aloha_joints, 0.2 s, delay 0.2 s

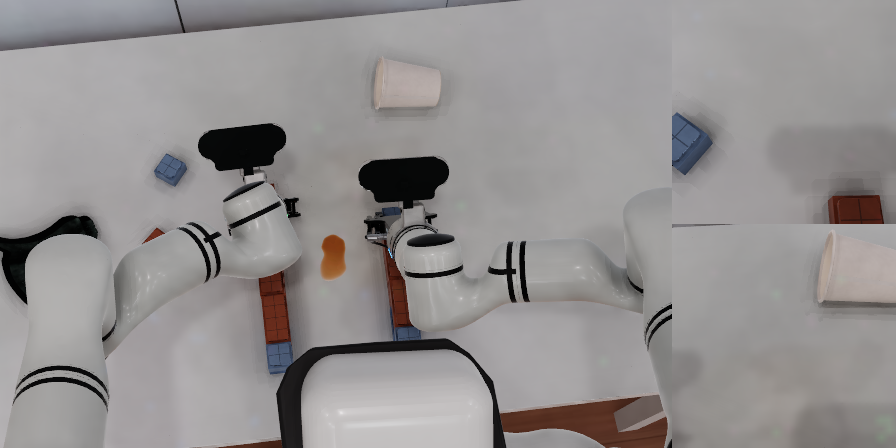R joints 53 107 -154 -82 -158 -70 274, 403 -93 46, 50 -2 -86, -3 -100 0, 31. L joints -65 -112 149 51 137 53 -251, 448 77 22, 41 0 -91, -1 -100 -1, 31. Camera -11 40 1162, 35 -5 -94, -13 -99 0
[-1.137, -1.952, 2.595, 0.894, 2.392, 0.920, -4.387, 0.52, 0.931, 1.860, -2.683, -1.439, -2.762, -1.216, 4.782, 0.52]

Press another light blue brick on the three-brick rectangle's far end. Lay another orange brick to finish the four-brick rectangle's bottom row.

[-1.129, -1.954, 2.600, 0.902, 2.403, 0.920, -4.400, 0.30, 0.951, 1.860, -2.722, -1.419, -2.751, -1.186, 4.818, 0.31]
